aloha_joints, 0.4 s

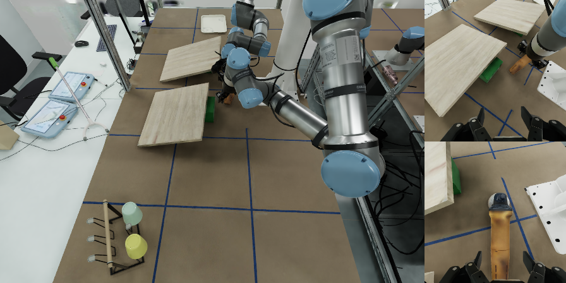R joints 16 -21 73 -121 101 180, 298 73 109, -10 -33 -94, -96 27 0, 83. L joints -50 -79 -134 -118 -130 -15, 330 363 283, 7 -38 -92, -81 -56 17, 74. Camera 374 1121 1000, 3 -57 -82, -100 -3 -1
[-0.870, -1.375, -2.333, -2.068, -2.270, -0.256, 0.84, 0.282, -0.368, 1.281, -2.107, 1.770, 3.139, 0.95]

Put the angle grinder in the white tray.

[-0.919, -1.340, -2.342, -2.040, -2.299, -0.257, 0.85, 0.276, -0.380, 1.261, -2.075, 1.768, 3.143, 0.95]
